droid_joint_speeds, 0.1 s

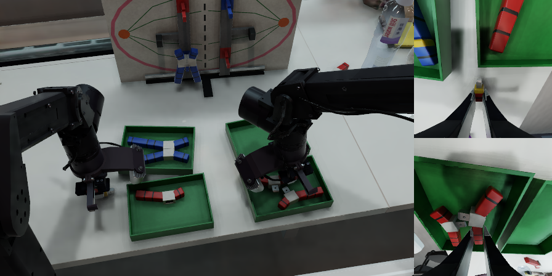R joints 41 108 72 -58 8 -60, 258 -115 25, 2 -14 -99, 98 20 -1, 16. L joints -8 97 61 -53 -1 81, 283 266 18, -3 0 -100, -100 -3 3, 15. Camera -148 109 715, 60 -8 -79, -14 -99 0

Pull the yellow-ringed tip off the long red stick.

[0.01, -0.01, 0.02, -0.05, 0.01, 0.02, 1.00, 0.00, -0.01, 0.02, -0.04, 0.00, 0.00, 1.00]
